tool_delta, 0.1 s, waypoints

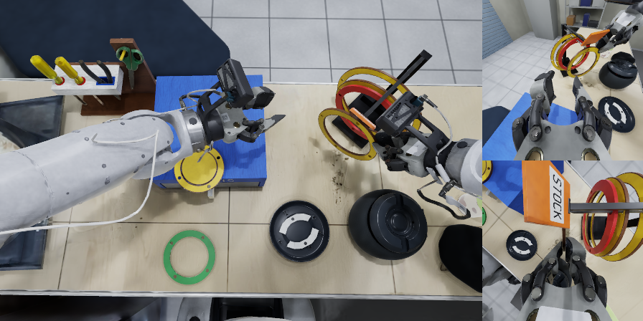R 272 542 188, -43 78 46, 72 -1 70, 5. L 63 502 247, 92 17 36, 37 0 -93, 32. Camera 753, 0 96 28, 100 0 0

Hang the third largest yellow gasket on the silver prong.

R499517499499501501495 L500500500500500500499
